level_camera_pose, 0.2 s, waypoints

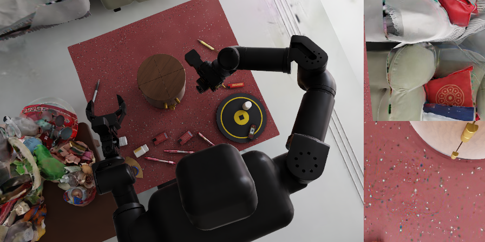R 98 1221 313, -4 100 4, 78 0 63, 28. L -295 1077 244, -21 27 94, 98 -1 22, 94. Camera 1349, 0 99 13, 100 0 0
R524805328496600504578500563028 L426769311479527594598499522094

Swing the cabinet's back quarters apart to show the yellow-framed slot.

R516797319486598513578503562028
